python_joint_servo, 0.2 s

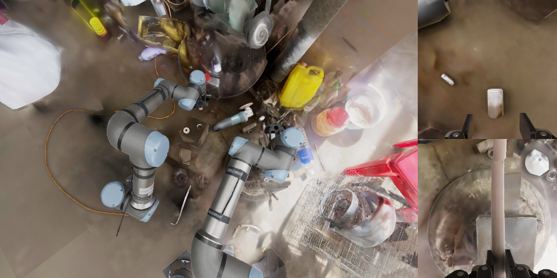R joints -63 -123 -60 -87 90 -31, 703 -48 328, 0 -1 -100, 85 -52 0, 16. L joints -63 -127 -90 -53 90 151, 657 448 99, 0 0 -100, -83 55 -1, 54. Camera 366 -6 1352, 14 18 -97, 79 -62 0
right.servo_j([-1.094, -2.149, -1.047, -1.523, 1.568, -0.547])
right.gripper.move(0.016)
left.servo_j([-1.094, -2.218, -1.568, -0.924, 1.567, 2.631])
left.gripper.move(0.054)

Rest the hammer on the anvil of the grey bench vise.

right.servo_j([-1.102, -2.182, -1.094, -1.440, 1.575, -0.545])
right.gripper.move(0.000)
left.gripper.move(0.053)
